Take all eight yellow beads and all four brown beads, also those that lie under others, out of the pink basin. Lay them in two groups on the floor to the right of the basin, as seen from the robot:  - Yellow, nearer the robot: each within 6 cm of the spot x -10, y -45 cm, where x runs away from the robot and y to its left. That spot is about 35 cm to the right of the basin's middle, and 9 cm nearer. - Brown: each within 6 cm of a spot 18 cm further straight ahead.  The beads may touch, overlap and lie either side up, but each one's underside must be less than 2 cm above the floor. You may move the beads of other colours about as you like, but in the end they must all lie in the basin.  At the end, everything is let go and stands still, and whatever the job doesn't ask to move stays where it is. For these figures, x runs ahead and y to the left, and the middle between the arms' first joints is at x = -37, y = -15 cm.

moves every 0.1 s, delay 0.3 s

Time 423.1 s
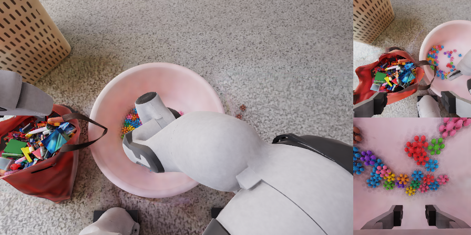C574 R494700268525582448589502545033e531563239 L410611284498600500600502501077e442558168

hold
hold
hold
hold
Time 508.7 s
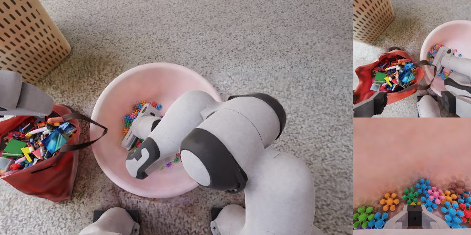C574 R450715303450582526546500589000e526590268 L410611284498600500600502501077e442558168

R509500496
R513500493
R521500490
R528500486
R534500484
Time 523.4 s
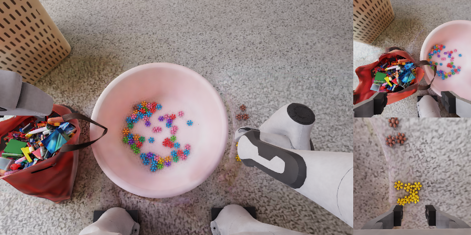C574 R575690278498599485597499478032e561552211 L410611284498600500600502501077e442558168

R428441490499502495500
R416466486498502496500
R412485483496502496500
R412504482495502496500
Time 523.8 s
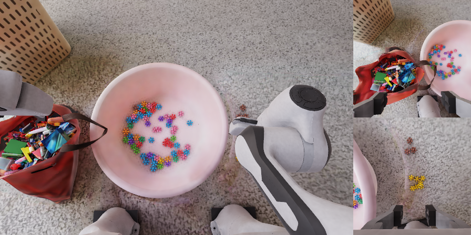C574 R562664278501599486597496478032e560554182 L410611284498600500600502501077e442558168

R414516483494503496500
R418528486493503495500
R420538491493503494500
R421547495493502493500
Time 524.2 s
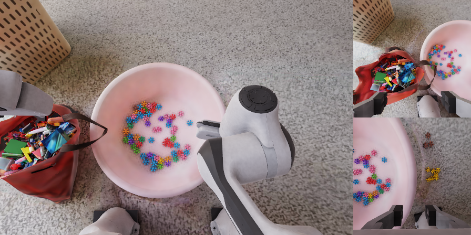C574 R536660273503599485597494478032e560556178 L410611284498600500600502501077e442558168

R421553498494502493500
R421558499495502493500
R422561500497503494500
R431558500498503495500
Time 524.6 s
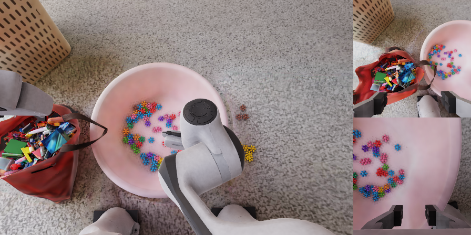C574 R513670268508598482597488478032e555552191 L410611284498600500600502501077e442558168

R440553502500502495500
R456540504501502495500
R466529505502501495500
R479515506502501496500
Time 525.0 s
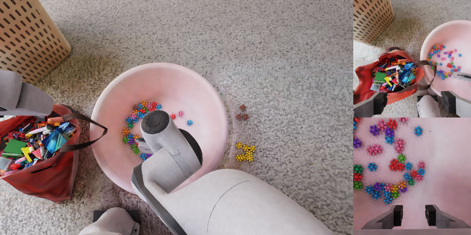C574 R490689266511597479596484477032e542553217 L410611284498600500600502501077e442558168

R488505506502501497500
R493498505503501497500
R496496505503500497500
R497495505503500497500
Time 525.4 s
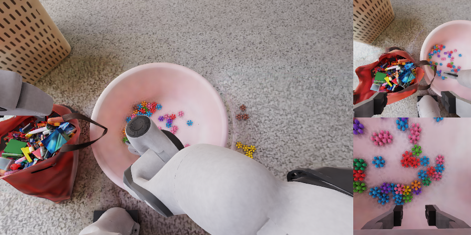C574 R483697266513597478596482477032e535557229 L410611284498600500600502501077e442558168

R498496504503500497500
R498496503503501497500
R499497502502501497500
R501498501
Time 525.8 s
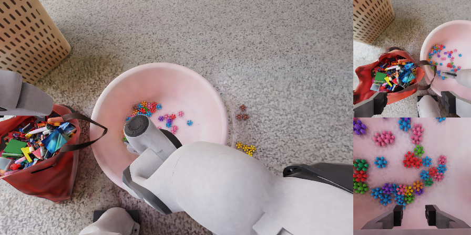C574 R482698266513597479596482477032e534558230 L410611284498600500600502501077e442558168

R502498500
R502498500
R502499500
hold
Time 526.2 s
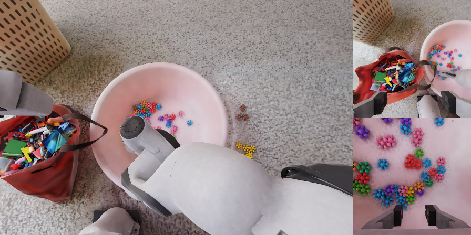C574 R482697267515597481595481476032e534558229 L410611284498600500600502501077e442558168

hold
hold
R502509497495492502495
R503519494491485503495
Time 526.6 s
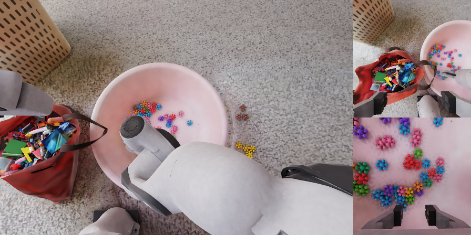C574 R482697267515597481595480476032e534558230 L410611284498600500600502501077e442558168

R505531491487479503493
R506542489485476503493
R504544492487483503493
R502541497491490503494
R499534502495495503495
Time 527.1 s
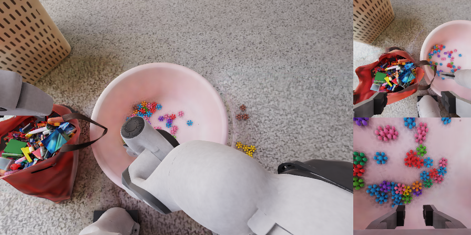C574 R484701264519595476598479493014e532559233 L410611284498600500600502501077e442558168

R497528504497497503495
R497522504498498503496
R496518503498498503495
R496515503499498503500
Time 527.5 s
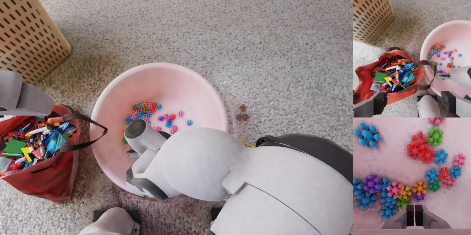C574 R485709262521594472598478502005e529564240 L410611284498600500600502501077e442558168

R496513502499498503500
R496511502499499504500
R496510502499499503500
R496509502499499503500
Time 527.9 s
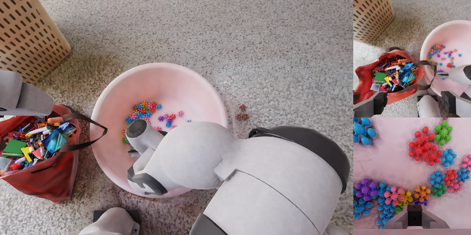C574 R485713263522593471598478502000e527566243 L410611284498600500600502501077e442558168

R497509502499499503500
R497509502499499503500
R497508501499499503500
R498506501
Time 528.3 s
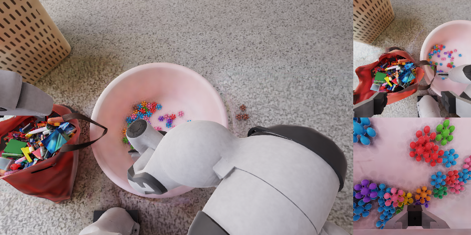C574 R485713263521593471598479502000e527566243 L410611284498600500600502501077e442558168

R499503501
R499503501
R499503500
R500503500
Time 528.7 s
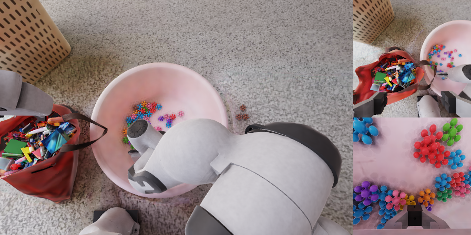C574 R485715263520594471598480504000e526567245 L410611284498600500600502501077e442558168

R500503500
R500503500
R500503500
R500503500
R500503500
R500503500
R500503502
R500504504
R501504509
R502504514
R502505520
R502505525
R502505523
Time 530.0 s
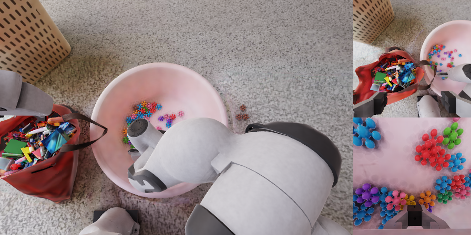C574 R484715264519594471598481504000e526567245 L410611284498600500600502501077e442558168

R502505518
R503505510
R503504504
R503499501
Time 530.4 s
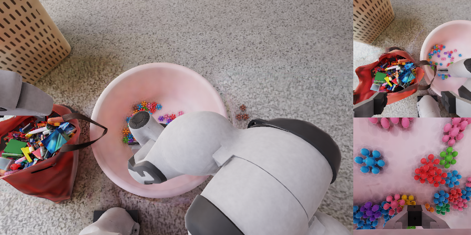C574 R484715271517594472598483503000e527568247 L410611284498600500600502501077e442558168

R503494500
R502478502503504503500
R501463504507508507500
R498454507512512512537
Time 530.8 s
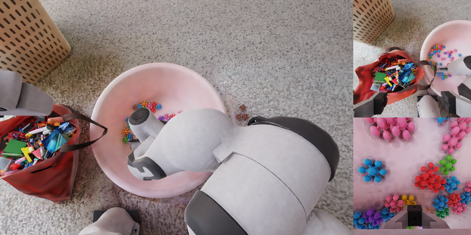C574 R484715273517594471598483503000e527569247 L410611284498600500600502501077e442558168

R499448507515514515537
R503453503513511511527
R507462499509507507505
R509473494505504503500
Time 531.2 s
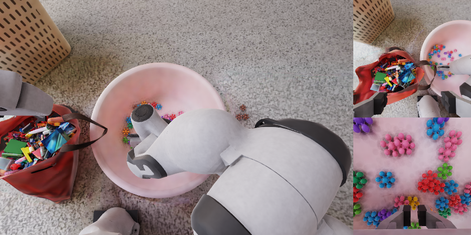C574 R481710277507597476599491494021e529567245 L410611284498600500600502501077e442558168

R508482492503502501500
R507487491
R506489491
R506489491
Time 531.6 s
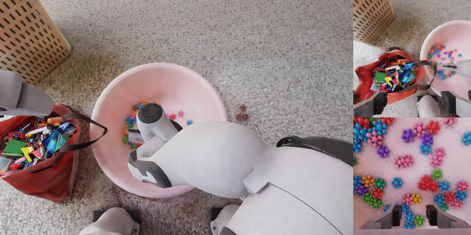C574 R480702280498599484599500487035e533561239 L410611284498600500600502501077e442558168

R506489491
R506489493
R505489496
R503491499
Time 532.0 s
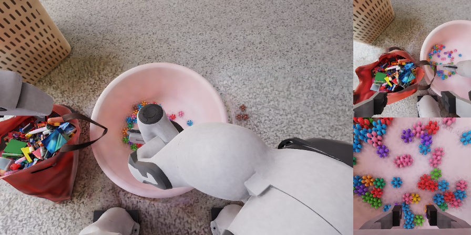C574 R481702279498599484599500487035e534561238 L410611284498600500600502501077e442558168

R501495500
hold
R499502500
R498503501
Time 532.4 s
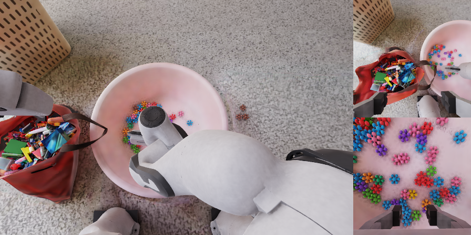C574 R482699277498599486599500486035e535559234 L410611284498600500600502501077e442558168

R498503501
R498503501
R498503501
R498503501
R498503501
R498503501
R498503501
R498502501
R498501502
R498501502
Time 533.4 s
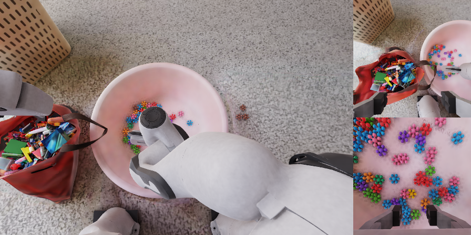C574 R482699277498599486599500486035e535559233 L410611284498600500600502501077e442558168

hold
hold
hold
hold
